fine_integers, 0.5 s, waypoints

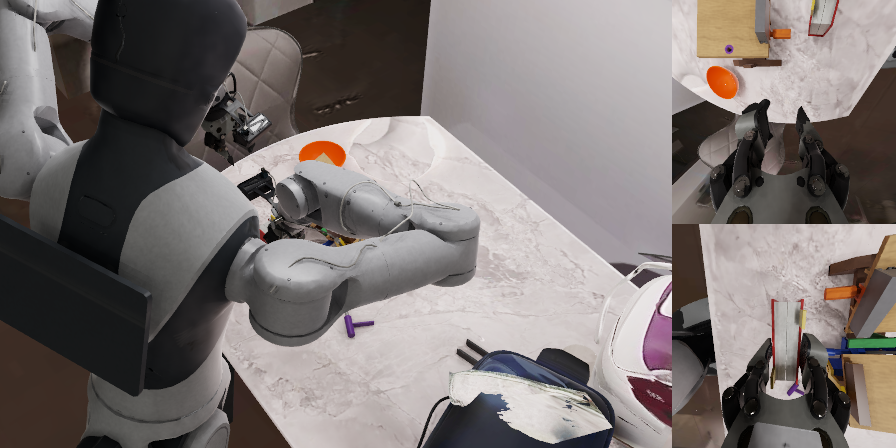R 347 22 123, 14 41 -90, 94 -33 -1, 39. L 430 175 232, 14 -28 -95, -95 23 -20, 32. Camera -613 -669 1398, 60 35 -72, 50 -87 0
34748,2241,12255,-23108,-16412,-5173,3891,42964,17480,23208,18545,-24134,4749,3229

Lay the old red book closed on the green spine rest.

34620,2860,10255,-23029,-16436,-5203,0,43036,17531,23140,18434,-24031,4799,3266
